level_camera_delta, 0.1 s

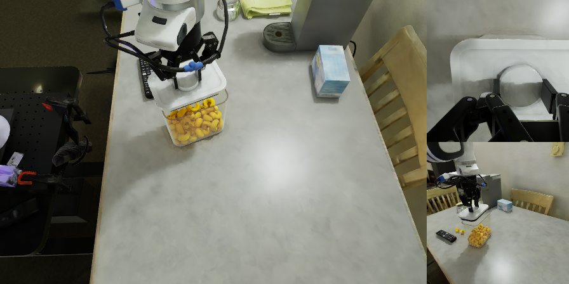R -57 482 397, 1 100 2, 91 -2 41, 49. Camera 691, 0 89 45, 100 0 0

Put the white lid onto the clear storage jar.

R506494501497502501460
